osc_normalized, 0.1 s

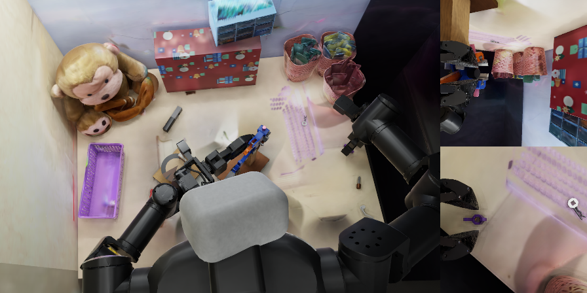R 418 -473 25, 0 0 -100, 62 -79 0, 37. L 447 -106 146, 54 -84 -2, 2 -1 100, 20. Camera 6 15 1266, 35 -2 -93, -10 -99 -2

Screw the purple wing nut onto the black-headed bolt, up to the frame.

[0.003, -0.003, -0.008, 0.000, 0.000, 0.000, 0.17, 0.000, 0.000, 0.000, 0.000, 0.000, 0.000, 1.00]
